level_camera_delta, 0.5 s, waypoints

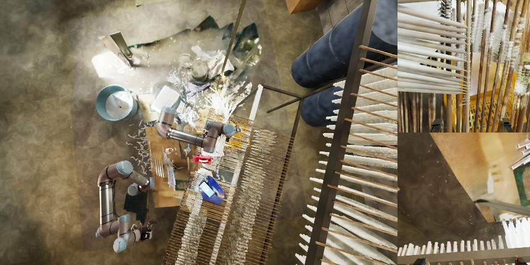R -382 1086 -739, 44 87 -23, 43 2 90, 88. L 267 1060 55, 24 97 -6, 26 0 97, 60. Camera 1510, 0 100 7, 100 0 0

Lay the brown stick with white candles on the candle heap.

L501497500500500499499
